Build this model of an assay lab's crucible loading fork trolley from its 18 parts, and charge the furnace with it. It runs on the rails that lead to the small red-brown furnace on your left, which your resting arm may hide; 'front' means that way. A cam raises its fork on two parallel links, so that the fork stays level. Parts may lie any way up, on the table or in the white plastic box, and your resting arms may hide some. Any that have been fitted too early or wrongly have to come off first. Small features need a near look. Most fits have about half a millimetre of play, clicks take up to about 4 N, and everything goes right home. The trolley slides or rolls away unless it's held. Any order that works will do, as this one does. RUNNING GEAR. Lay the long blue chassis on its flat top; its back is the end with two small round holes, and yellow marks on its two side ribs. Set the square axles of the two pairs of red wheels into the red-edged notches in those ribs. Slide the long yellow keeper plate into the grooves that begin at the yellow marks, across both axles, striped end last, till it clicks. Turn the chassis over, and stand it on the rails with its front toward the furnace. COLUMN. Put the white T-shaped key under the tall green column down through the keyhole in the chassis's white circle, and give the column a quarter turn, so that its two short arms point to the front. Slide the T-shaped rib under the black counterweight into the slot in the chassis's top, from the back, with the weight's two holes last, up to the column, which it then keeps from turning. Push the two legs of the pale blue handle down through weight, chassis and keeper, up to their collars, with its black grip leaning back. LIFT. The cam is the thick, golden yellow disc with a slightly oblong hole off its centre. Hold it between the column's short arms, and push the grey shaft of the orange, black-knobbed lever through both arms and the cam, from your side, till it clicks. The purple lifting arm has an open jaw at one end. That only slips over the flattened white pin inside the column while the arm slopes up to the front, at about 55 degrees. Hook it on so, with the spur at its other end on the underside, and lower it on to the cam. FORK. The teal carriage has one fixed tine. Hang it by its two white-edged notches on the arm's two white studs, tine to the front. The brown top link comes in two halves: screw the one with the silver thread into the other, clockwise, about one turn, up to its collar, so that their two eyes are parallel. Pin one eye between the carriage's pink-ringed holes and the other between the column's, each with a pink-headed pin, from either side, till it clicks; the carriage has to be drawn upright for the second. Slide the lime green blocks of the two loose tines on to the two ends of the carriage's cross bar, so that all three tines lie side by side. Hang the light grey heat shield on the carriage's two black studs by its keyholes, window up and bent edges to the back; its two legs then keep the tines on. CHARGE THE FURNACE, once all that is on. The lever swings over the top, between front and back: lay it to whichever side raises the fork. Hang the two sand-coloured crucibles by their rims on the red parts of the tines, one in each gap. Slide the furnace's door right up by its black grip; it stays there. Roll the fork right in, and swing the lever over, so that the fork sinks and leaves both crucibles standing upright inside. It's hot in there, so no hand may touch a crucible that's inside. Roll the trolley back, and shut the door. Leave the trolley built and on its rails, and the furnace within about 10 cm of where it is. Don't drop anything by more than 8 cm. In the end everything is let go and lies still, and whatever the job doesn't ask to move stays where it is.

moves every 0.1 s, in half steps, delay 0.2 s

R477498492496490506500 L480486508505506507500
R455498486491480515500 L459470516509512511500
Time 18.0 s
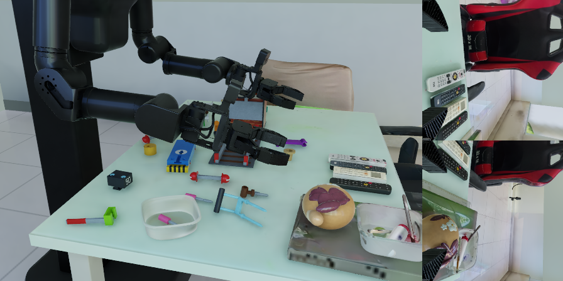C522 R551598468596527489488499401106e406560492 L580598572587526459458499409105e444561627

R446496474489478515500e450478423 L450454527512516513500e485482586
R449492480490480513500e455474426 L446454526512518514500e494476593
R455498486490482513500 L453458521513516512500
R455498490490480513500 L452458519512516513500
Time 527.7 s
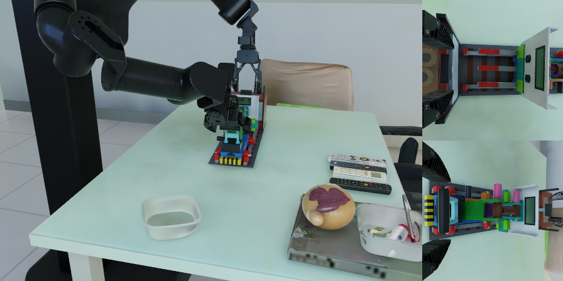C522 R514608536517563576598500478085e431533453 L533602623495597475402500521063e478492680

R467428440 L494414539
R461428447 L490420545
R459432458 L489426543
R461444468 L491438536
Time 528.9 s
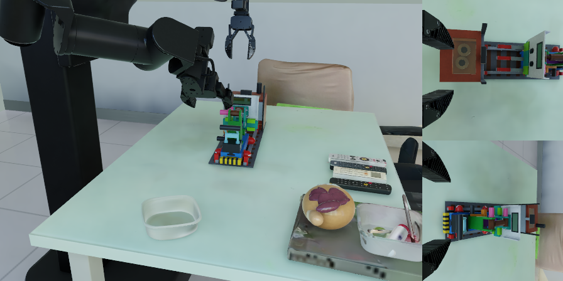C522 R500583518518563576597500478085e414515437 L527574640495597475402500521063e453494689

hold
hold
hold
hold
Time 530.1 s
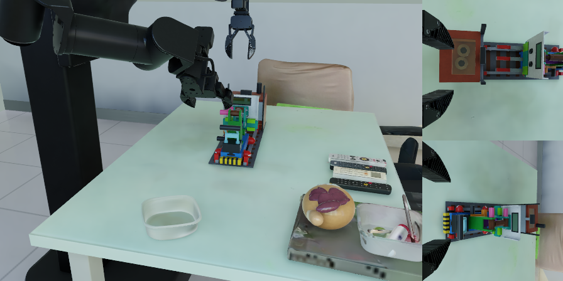C522 R500583518518563576597500478085e413515437 L527573640495597475402501521063e453494689

done
